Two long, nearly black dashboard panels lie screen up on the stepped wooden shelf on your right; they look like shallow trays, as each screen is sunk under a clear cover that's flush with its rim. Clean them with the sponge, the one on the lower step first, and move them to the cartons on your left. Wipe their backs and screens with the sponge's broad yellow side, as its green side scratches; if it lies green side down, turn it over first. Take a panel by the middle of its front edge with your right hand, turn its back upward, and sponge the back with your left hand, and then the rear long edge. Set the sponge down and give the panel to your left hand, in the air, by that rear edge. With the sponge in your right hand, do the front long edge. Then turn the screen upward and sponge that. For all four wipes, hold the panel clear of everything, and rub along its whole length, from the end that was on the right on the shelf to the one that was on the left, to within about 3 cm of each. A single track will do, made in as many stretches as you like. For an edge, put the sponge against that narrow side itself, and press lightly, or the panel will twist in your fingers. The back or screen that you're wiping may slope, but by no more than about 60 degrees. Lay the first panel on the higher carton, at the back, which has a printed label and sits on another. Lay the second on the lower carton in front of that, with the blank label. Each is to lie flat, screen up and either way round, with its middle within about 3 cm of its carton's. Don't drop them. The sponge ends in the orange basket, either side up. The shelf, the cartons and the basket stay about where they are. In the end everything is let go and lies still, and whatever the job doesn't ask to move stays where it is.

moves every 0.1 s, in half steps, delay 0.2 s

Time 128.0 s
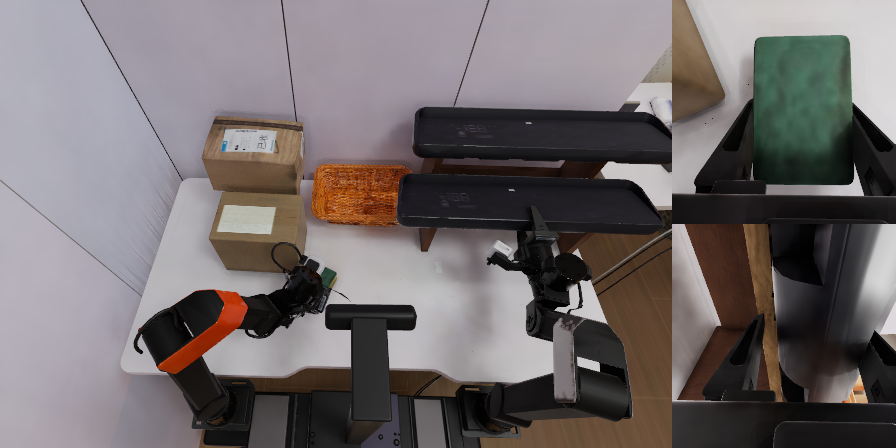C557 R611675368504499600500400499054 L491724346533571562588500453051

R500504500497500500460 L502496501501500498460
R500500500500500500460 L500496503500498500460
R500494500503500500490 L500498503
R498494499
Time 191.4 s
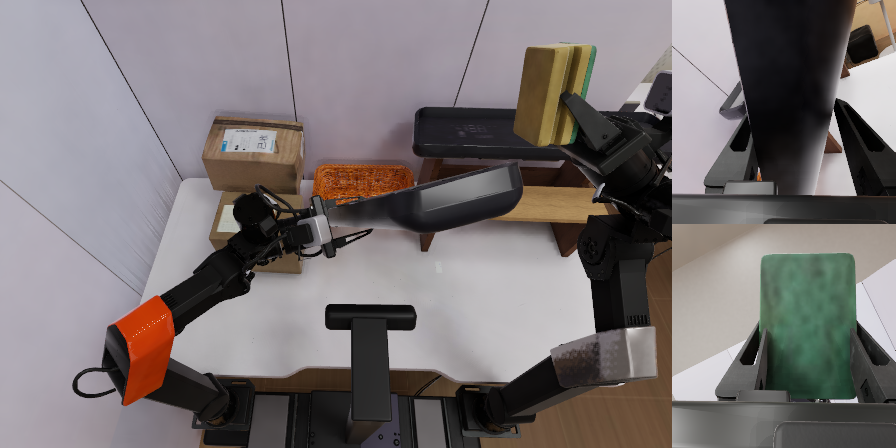C557 R559565333424447537510547588051 L518631340595499531525563427053

R524564525486532472490 L567598557526492539490
R506570522487524473490 L556610529530500540490
R494576525489518475490 L545608503536508539490
R476584537489512475490 L523598475538516536490
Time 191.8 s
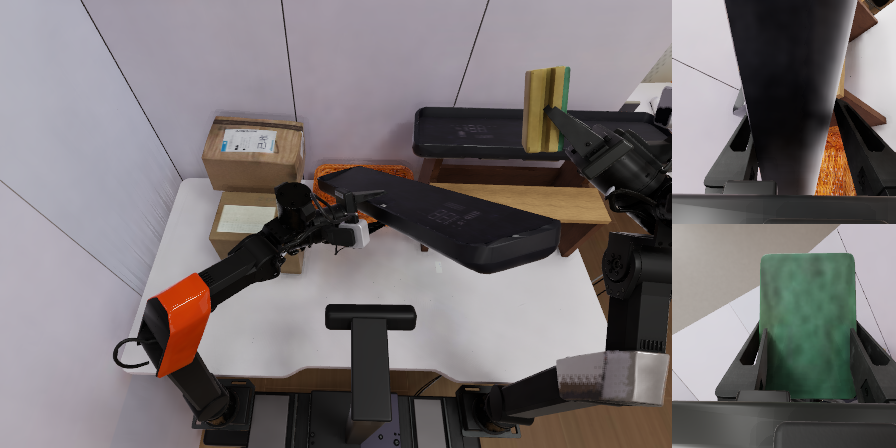C557 R565579341426468559541548577051 L529647351591515539509584447053

R464590543490510473490 L506588462541520532490
R448596551490506470490 L486572448544520527490
R440602562488504469490 L474560434547520524490
R428604574489502467490 L475542422546518519490
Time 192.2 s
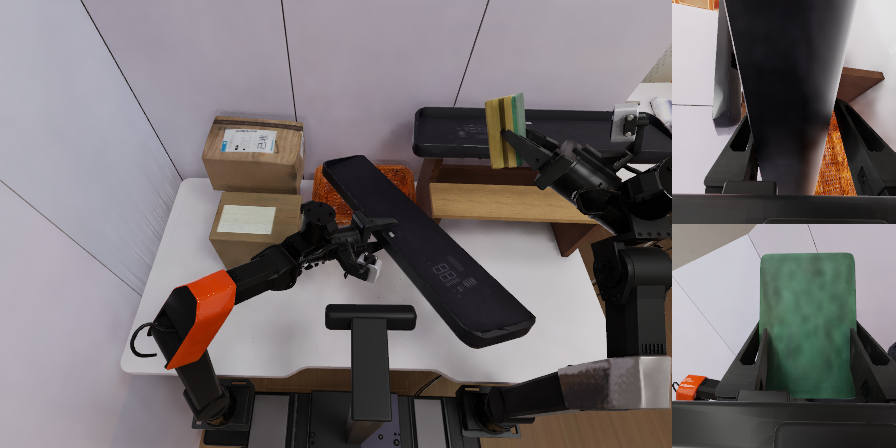C557 R559595349428486568558540571051 L531668347590528534480595475053

R421616591486502465490 L481530417545516516490
R417618590485502467490 L493518415542512511490
R417610586488502469490 L503514415539510508490
R426594570491500471490 L507508423532510506490
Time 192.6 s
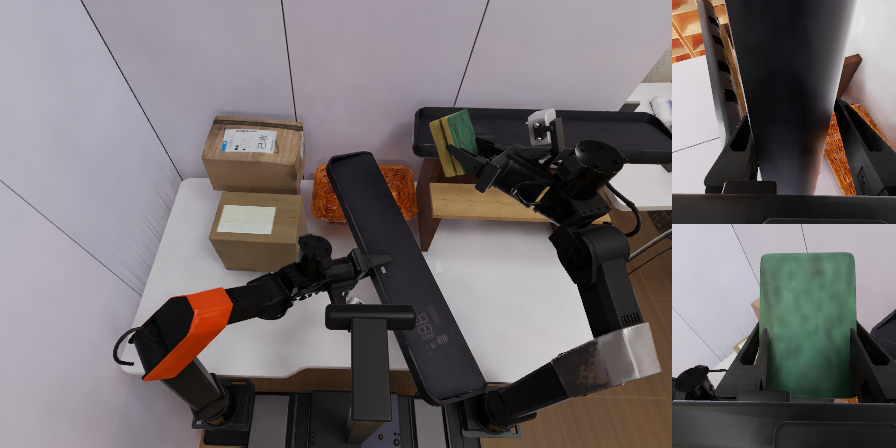C557 R546614363429505571569527567051 L528679334588531536464593509053

R434584560493500475490 L509506430528508506490
R446570550494502481490 L509500444522506504490
R453560540495502484490 L507498453519506501490
R467542528497500488490 L504494468513504499490
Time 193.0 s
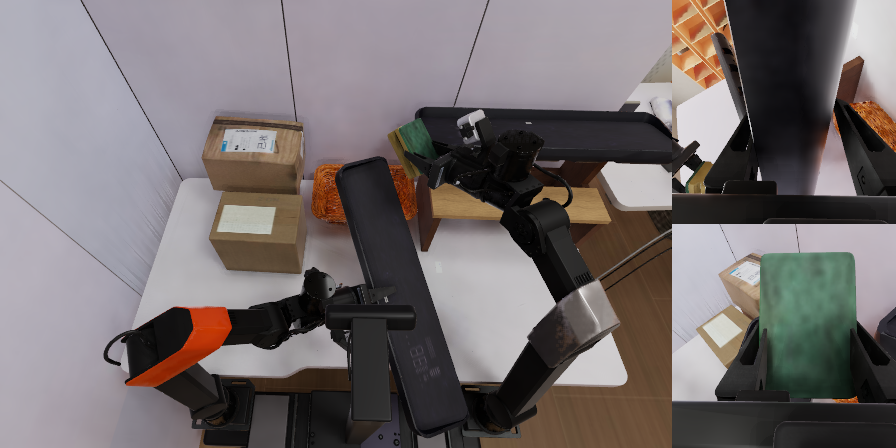C557 R535628374433518572574517565051 L529682322587530538458586528053

R476532519497498490490 L502494477507502498490
R487520511 L499492487
R491514506 L499490492
R495510504 L498490496
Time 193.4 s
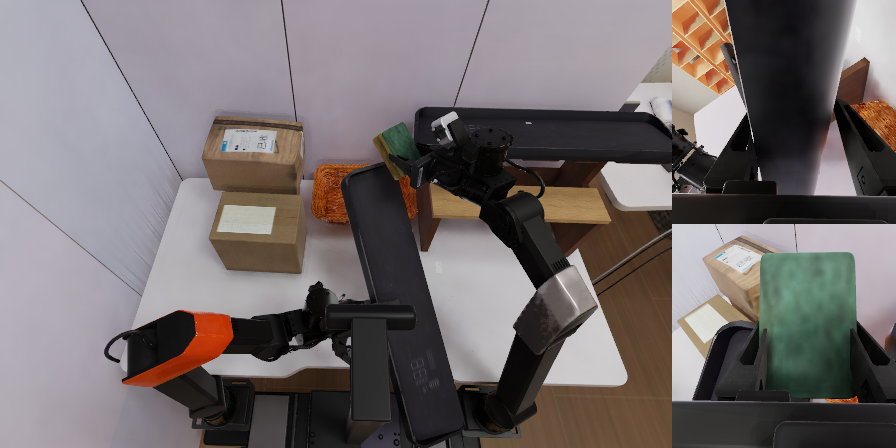C557 R531633378434523572575513565051 L530683318588528539458584534053

R495508504 L498490496
R495508504 L497490498
R495510504 L497490498
R495512504 L497490498
R495512504 L497490498
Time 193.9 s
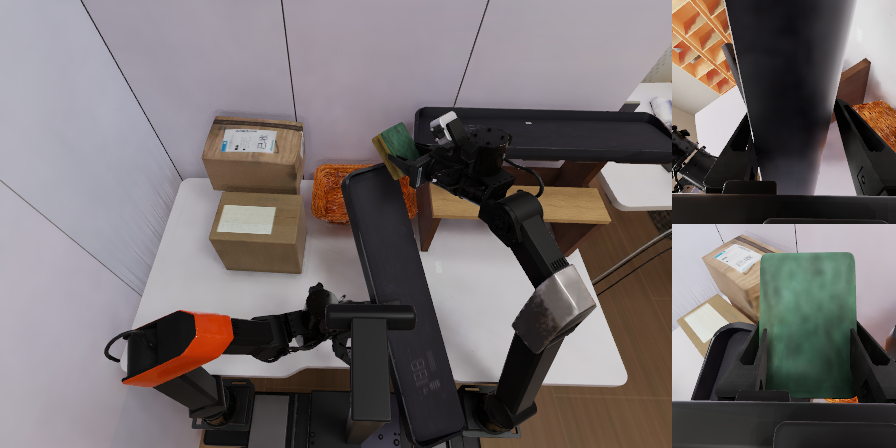C557 R531632378434522572575513565051 L530683317588528539458584534053

R495510504 L497490498
R495510504 L498492499
R495510504 L498496499
R495512504
R495512504
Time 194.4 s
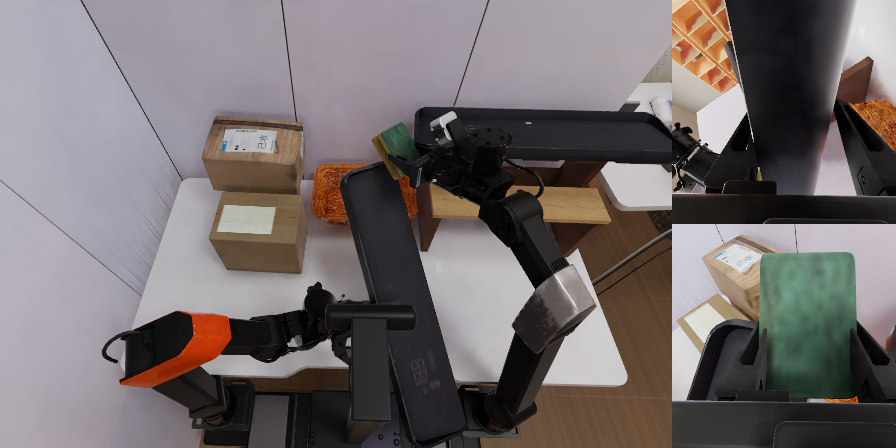C557 R531633378434522572575513565051 L530682317588527539459584534053

R495510504
R495510504
R495510504
R488518506
R481524509 L499498502
R471536513495498496490 L498498506503498500490
R464544518496496495490 L496496509
R463548520496496495490 L496498509
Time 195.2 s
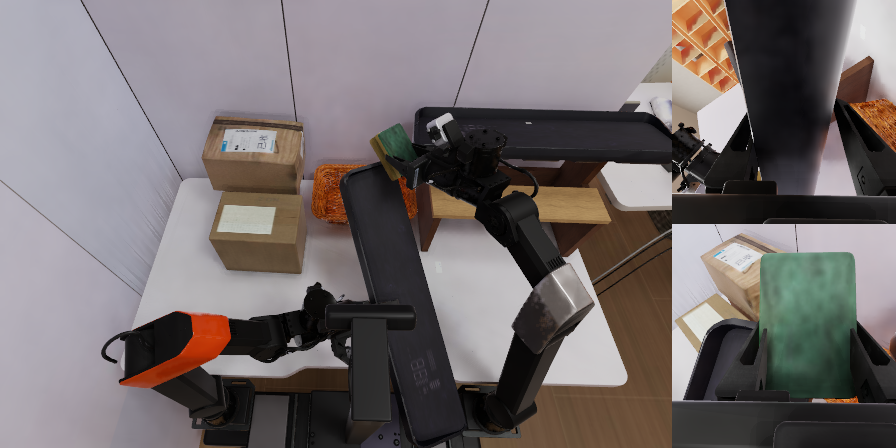C557 R529635379434523571575513565051 L530681317588527539459584535053

R466548520494498495490 L495498511501498498490
R472542514495498496490 L496498509
R477536511 L495498506
R480538497498496496490 L493492512500498497490
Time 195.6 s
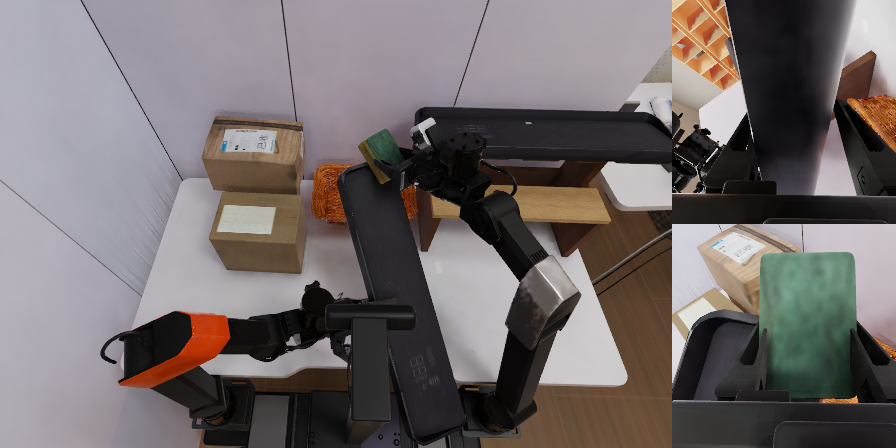C557 R523640381433524570574512567051 L529681319588526540459584535053

R481538486496494495490 L489488519500496497490
R482540470492492494490 L484478528501494496490
R484536458494490495490 L482466534503494492490
R484534454495490494490 L480456537504492491490
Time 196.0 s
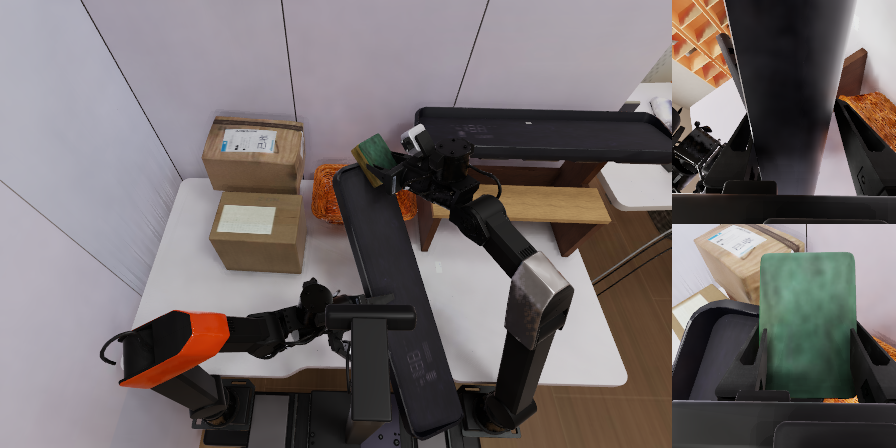C557 R520646381432525569573511568051 L527683322586528542457585532053

R487534453495490494490 L479454539504490491490
R490534453494490495490 L479454539504490491490
R491536454494490495490 L481454536504490491490
R494534454495490494490 L481456536504490491490
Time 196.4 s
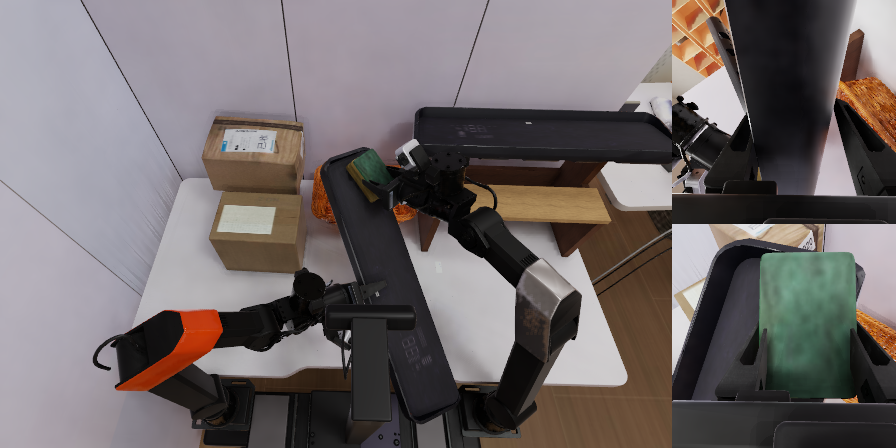C557 R518650374429527564569511572051 L523680329584527547457586528053

R497532453494490495490 L481456536504490491490
R500532456494490495490 L481454536504490491490
R503532455494490495490 L480454535504488491490
R505532456494490495490 L480454535504488491490
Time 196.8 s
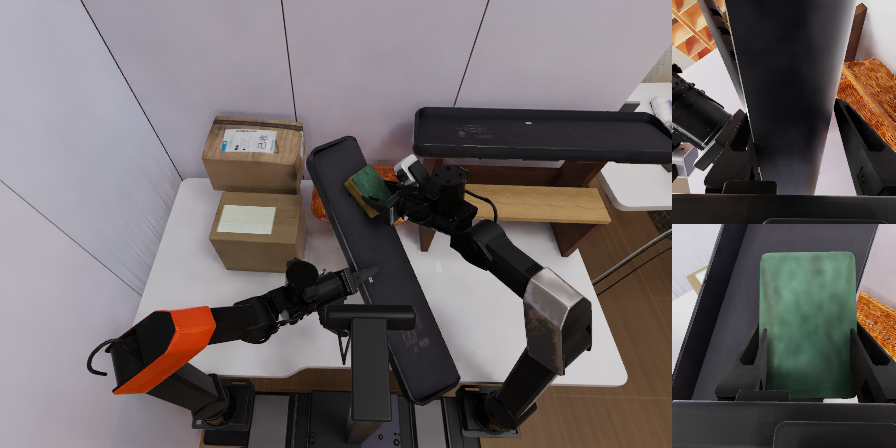C557 R518655367425529559564511576051 L519676336581526553456587525053

R506530455495490496490 L480454535506490492490
R509530457495490496490 L478452533506488492490
R512530457494490495490 L475452534506488492490
R515530459494492495490 L476452532504488491490
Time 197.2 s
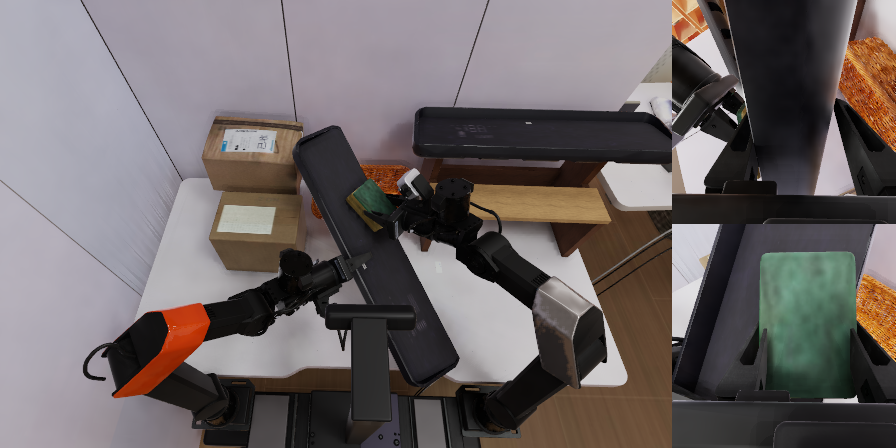C557 R519658361422530555560511579051 L515673341578525558456587522053

R518530461495492496490 L476452532504488491490
R520530463496492495490 L475450531506488492490
R523530465495494494490 L473450530506490492490
R525528466494494495490 L472450532507488490490
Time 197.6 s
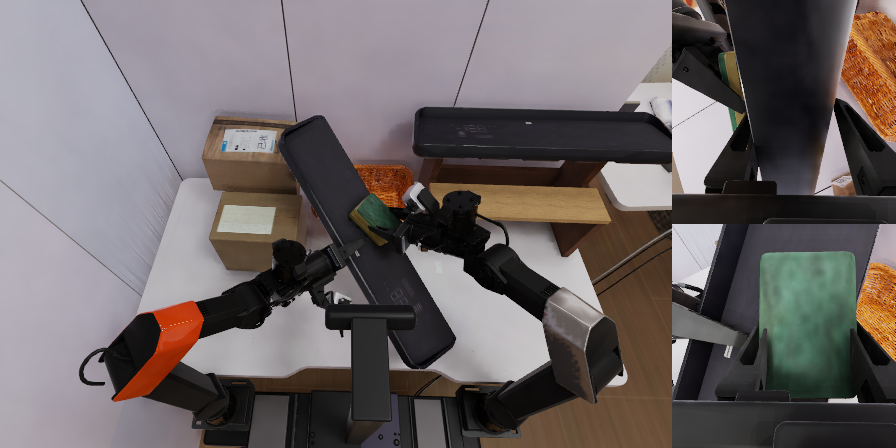C557 R521662354419531550555511583051 L511670346574525563454587519053

R528530466494492495490 L472448532507488490490
R531530468495492496490 L472452529506490492490
R532530469495494496490 L472452529504490491490
R533528472495496496490 L470452528506488492490
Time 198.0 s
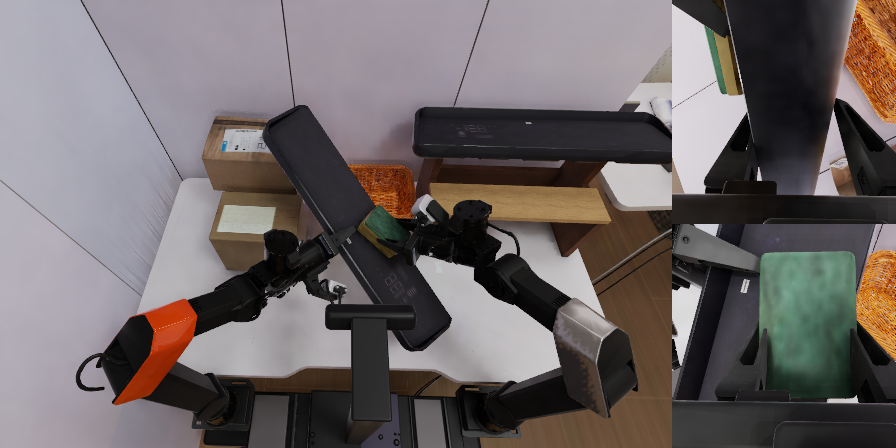C557 R526665349417533545551511586051 L506666352569524568454587517053

R533526472495494496490 L471452526506490492490
R534526473495494496490 L469452525506490492490
R537528473495496496490 L468452526506488492490
R537528473495498496490 L468454524506490492490
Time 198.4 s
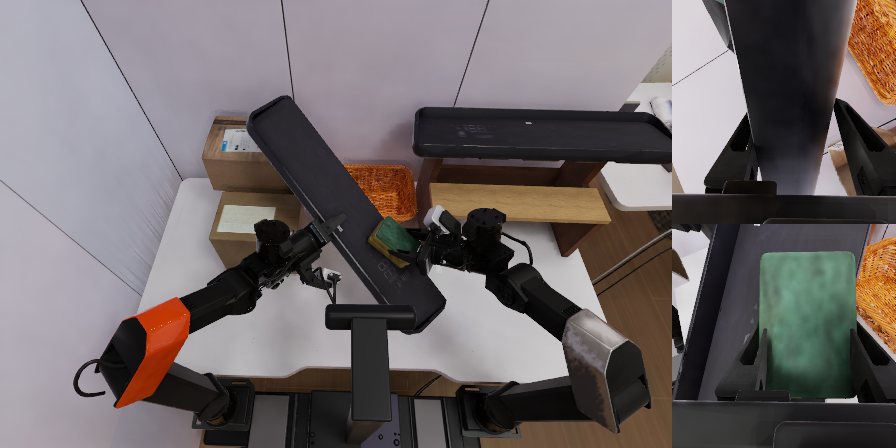C557 R532668345415534541547511588051 L501662357565522573454587514053

R536526474495498496490 L468456524506490492490
R538528476494496498490 L466454522506490492490
R539526477494498498490 L466454522506490492490
R540528480 L467456521508492493490
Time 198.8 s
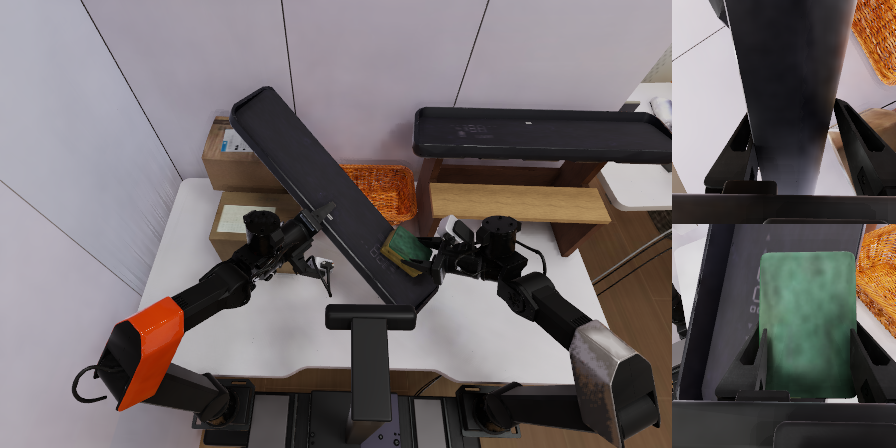C557 R538672341414534538544511589051 L496658362560521577454588512053

R540528480496500499490 L467456521508492493490
R540528480 L466456520506492495490
R541530481 L464456518506492495490
R538524486496500499490 L461456519506490495490
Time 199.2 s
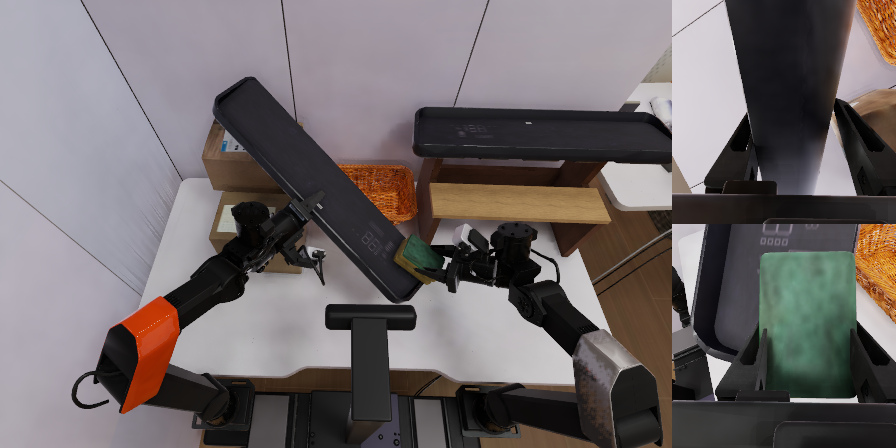C557 R546676338414534537543512590051 L490654366556520580453588511053

R536520492 L459456519506490495490
R529500501497500500490 L459458519507490498490
R524482508498498503490 L460464518507490500490
R510490507501496498490 L453462523506486499490
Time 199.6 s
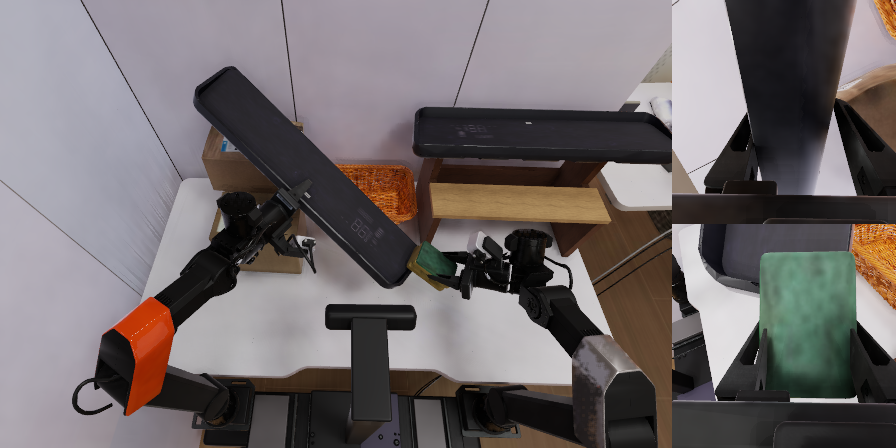C557 R553679336413535536542513590051 L483649369552518584453587511053

R496516505499496492490 L448464531501480498490
R467550501493486482490 L433456548496470492490
R444570501493476475490 L422448562493462485490
R422590505492468470490 L424460576490456480490
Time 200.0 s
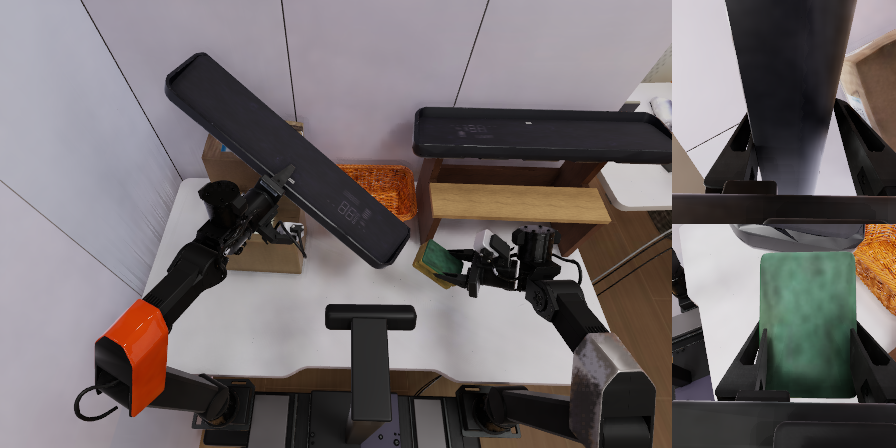C557 R552679336414538533539508592051 L473641374541516590454588506053

R410600508492466467490 L434478583485456477490
R406600506494468468490 L461510590480464473490
R408598504495470469490 L481532597477472471490
R422584502496474475490 L484554600477482473490
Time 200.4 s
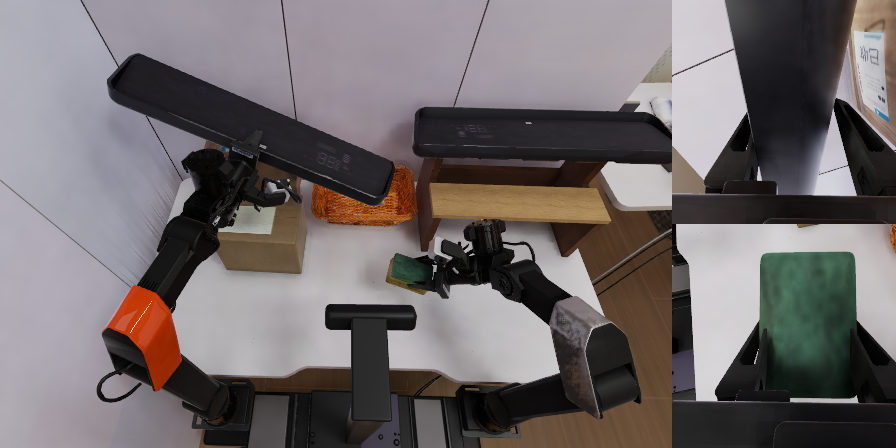C557 R535697337420559513518502598051 L458632389514517598475596486053

R434572502495480479490 L477564599479488477490
R454554501497488483490 L469562584482492484490
R467542498498490489490 L463552567485492487490
R478528499499492492490 L471534546491496491490
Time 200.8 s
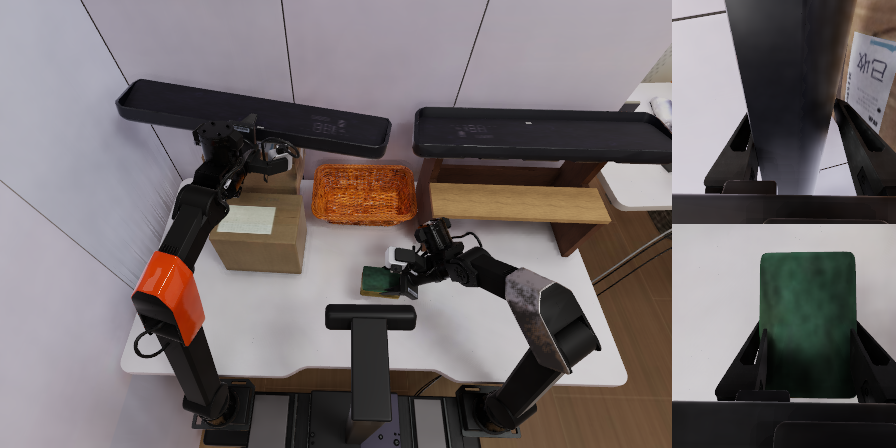C557 R524707338426568505507500600051 L456639403511525596491597476053

R486522499498496493490 L480520530495498494490
R491514499 L489510515
R497512498 L496502505
R497508498
